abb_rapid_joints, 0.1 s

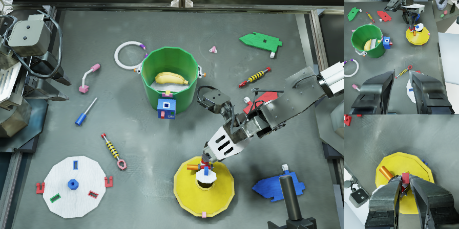R joints 18 1 35 164 -24 -98, -118 -68 89, -7 51 -86, 62 -65 -44, 9. L joints -30 -42 30 20 67 -33, -67 217 307, 0 -63 -78, -100 0 1, 25. Camera -374 3 836, 44 2 -90, 3 -100 -1
T_ROB_R: MoveAbsJ [18.2,1.0,35.1,164.2,-23.9,-97.6], vmax, fine, tool0;
T_ROB_R: g_MoveTo 9.3;
T_ROB_L: MoveAbsJ [-30.0,-42.0,30.3,19.6,67.1,-32.8], vmax, fine, tool0;
T_ROB_L: g_MoveTo 25.1;

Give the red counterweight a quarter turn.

T_ROB_R: MoveAbsJ [20.0,2.3,32.4,159.8,-29.5,-89.5], vmax, fine, tool0;
T_ROB_R: g_MoveTo 0.0;
T_ROB_L: g_MoveTo 26.4;
